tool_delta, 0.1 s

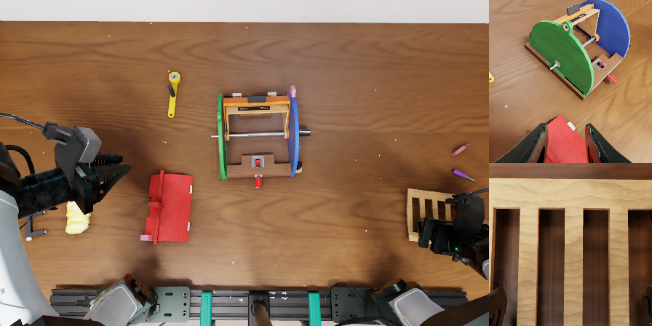R 446 759 105, 6 87 49, 99 0 -12, 88. L -221 552 183, 68 53 50, 68 -21 -70, 25. Camera 786, 0 95 32, 100 0 0

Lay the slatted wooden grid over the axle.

R499500507500500501501 L500500500500500500500
